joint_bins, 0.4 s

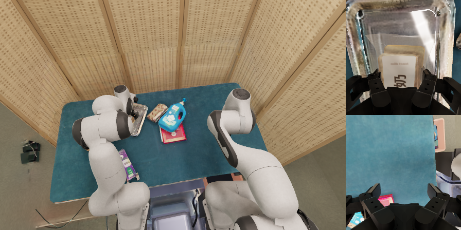R joints -1 -41 0 -154 -1 112 46, 326 -260 303, -1 -1 -100, -100 4 1, 85. L joints 10 29 -5 -120 4 149 -21, 579 298 35, 0 -1 -100, -37 -93 1, 60. Camera -107 36 1233, 50 -3 -87, -4 -100 1

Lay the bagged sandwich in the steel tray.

128 128 128 128 128 128 128 255 127 132 129 129 128 131 128 180
